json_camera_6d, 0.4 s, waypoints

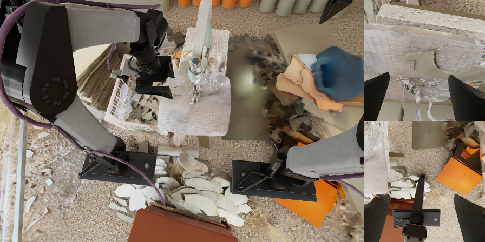R 320 -201 345, 8 -8 99, 99 10 -7, 87. L -43 -119 621, 12 39 91, 6 -92 39, 80. Camera 1073, -5 -39 -92
{"right": {"position": [0.320, -0.201, 0.345], "rotation": [0.091, -0.992, -0.090, 0.993, 0.098, -0.072], "gripper": 0.087}, "left": {"position": [-0.043, -0.119, 0.621], "rotation": [-0.991, -0.003, 0.136, 0.056, -0.920, 0.388], "gripper": 0.080}}

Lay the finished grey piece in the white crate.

{"right": {"position": [0.320, -0.201, 0.345], "rotation": [0.091, -0.992, -0.090, 0.993, 0.098, -0.072], "gripper": 0.087}, "left": {"position": [-0.042, -0.104, 0.650], "rotation": [-0.991, -0.005, 0.132, 0.058, -0.916, 0.397], "gripper": 0.079}}
